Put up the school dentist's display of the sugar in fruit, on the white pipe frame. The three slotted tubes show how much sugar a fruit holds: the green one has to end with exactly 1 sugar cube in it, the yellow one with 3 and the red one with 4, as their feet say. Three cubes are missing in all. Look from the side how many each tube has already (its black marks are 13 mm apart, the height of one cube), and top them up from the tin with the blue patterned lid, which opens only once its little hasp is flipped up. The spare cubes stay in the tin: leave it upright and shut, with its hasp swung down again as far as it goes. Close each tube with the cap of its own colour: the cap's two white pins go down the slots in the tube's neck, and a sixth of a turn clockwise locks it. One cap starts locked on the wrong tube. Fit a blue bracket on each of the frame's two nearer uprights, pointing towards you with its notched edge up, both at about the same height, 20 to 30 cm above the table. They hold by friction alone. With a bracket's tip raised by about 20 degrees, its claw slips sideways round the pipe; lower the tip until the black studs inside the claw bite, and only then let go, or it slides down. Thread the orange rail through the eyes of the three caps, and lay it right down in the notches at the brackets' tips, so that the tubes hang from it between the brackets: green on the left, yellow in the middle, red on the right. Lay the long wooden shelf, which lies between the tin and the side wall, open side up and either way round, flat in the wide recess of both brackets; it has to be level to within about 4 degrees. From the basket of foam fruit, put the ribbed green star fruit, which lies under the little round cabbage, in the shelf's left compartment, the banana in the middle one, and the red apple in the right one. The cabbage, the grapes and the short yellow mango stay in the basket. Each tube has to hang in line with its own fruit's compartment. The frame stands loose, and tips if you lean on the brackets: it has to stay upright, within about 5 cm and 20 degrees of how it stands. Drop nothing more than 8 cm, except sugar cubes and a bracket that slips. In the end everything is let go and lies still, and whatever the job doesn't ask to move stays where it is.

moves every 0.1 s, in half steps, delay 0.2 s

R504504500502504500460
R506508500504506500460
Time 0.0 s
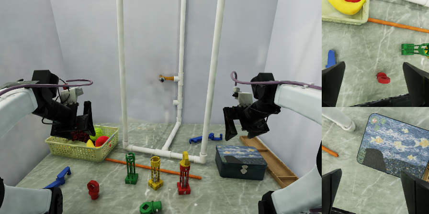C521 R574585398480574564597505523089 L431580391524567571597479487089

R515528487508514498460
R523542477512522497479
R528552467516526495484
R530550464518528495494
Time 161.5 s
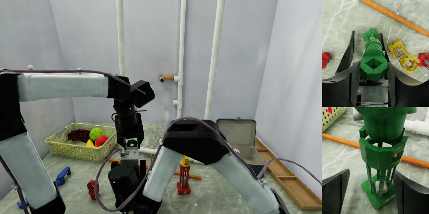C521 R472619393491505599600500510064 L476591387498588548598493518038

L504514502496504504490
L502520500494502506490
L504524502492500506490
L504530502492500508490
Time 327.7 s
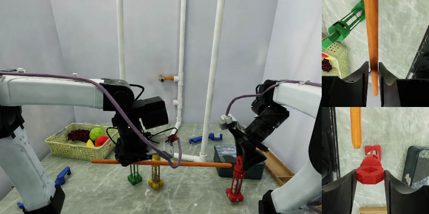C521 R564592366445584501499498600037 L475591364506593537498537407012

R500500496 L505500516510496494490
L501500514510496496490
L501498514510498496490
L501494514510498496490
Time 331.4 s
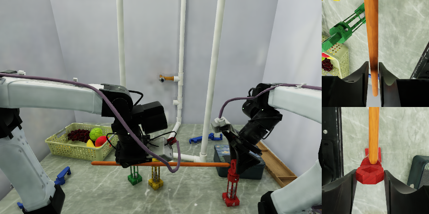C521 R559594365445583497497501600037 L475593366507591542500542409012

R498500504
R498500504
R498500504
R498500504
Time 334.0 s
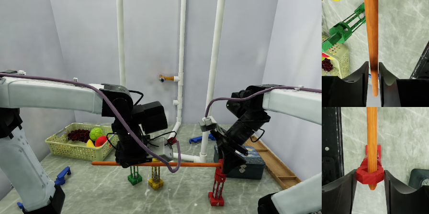C521 R548594365443582498498501600037 L475593366507591541500542409012

R488500509
R490500508504502496490
R490500508504502496490
R490500508504502494490
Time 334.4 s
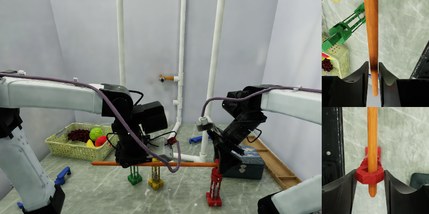C521 R545594364442582498498501600037 L475593366507591541500541409012

R488500509504502494490
R489502511504502494490
R489500513504504494490
R489500513504504494490
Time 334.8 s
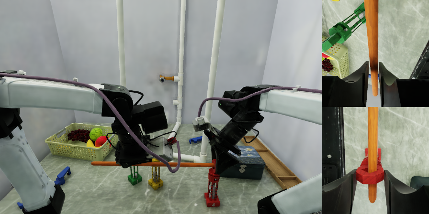C521 R542593364442582498498501600037 L475593366507591541499541409012

R487500513504504494490
R487500513504504496490
R487500515504504496490
R487500515504504496490
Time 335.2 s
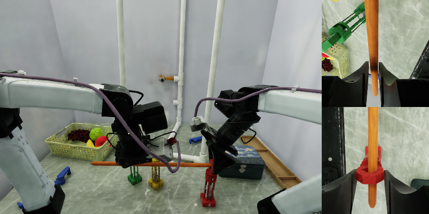C521 R540593364443582498498501600037 L475593366507591541499541409012

R485500515504502496490
R485500515504502496490
R485498515504504496490
R485498515506504496490
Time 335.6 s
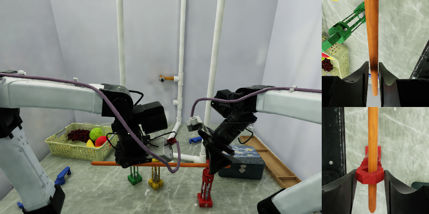C521 R538594364442582497498502600037 L475593366507591541499541409012

R485496515506504496490
R483496517506502496490
R483496517504502496490
R487494517506502496490
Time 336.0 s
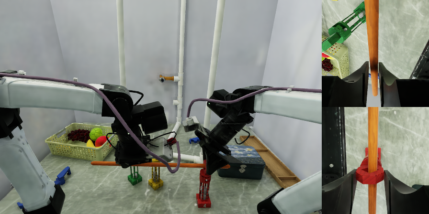C521 R535594363443582497498502600037 L475593366507591541499541409012

R491492516506504498490
R495490516508504498490
R497490516508502498490
R497490516508502498490
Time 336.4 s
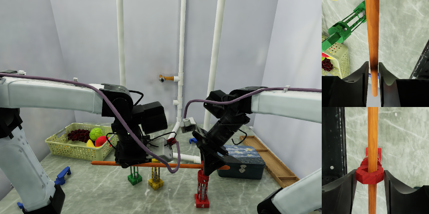C521 R534595363443582497499503600037 L475593366507591541499541409012

R497490516508502498490
R497490516508502498490
R497492514506500500490
R499496512
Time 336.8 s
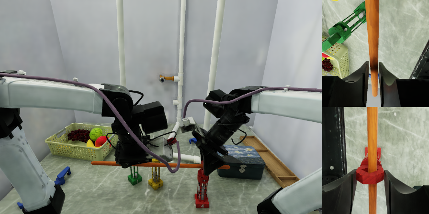C521 R534594364444583498499502600037 L475593366507591541499541409012

R498498508 L496500500
R500498506 L496500500
R500498504 L496500500
R500498504 L496500500
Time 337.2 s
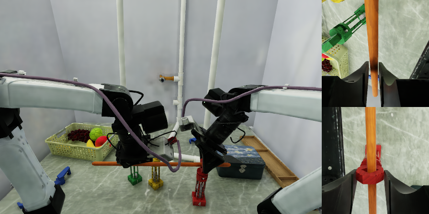C521 R534594365444583499499501600037 L476593366508591541500541409012

L496500500
L496500500
L496500500
L496500500
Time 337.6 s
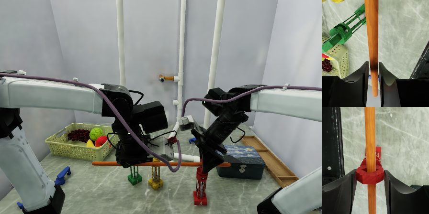C521 R533593365444583499499501600037 L476593366508591542500542409012

hold
hold
hold
hold
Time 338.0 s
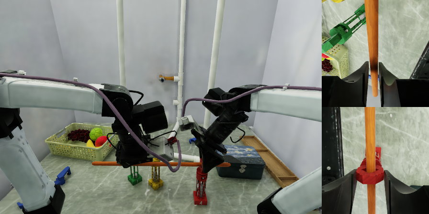C521 R533593365444583499499500600037 L476593366508591542500542409012

hold
hold
R500500500500502500514
R500500500500502500510
